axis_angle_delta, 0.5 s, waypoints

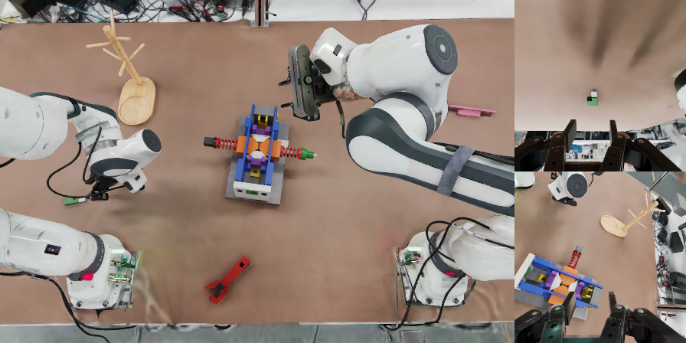R 324 -45 436, 34 52 -78, 87 14 47, 43. L 203 569 90, -19 76 -62, -98 -22 3, 44. Camera -86 22 1039, 34 0 -94, -1 -100 0

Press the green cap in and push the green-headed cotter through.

right position: 0.2 -1.8 -0.9; rotation: -1.00 0.06 -0.07 4.2; gripper: 4.3
left position: -0.3 1.9 -0.1; rotation: 0.57 -0.75 -0.32 1.7; gripper: 4.4
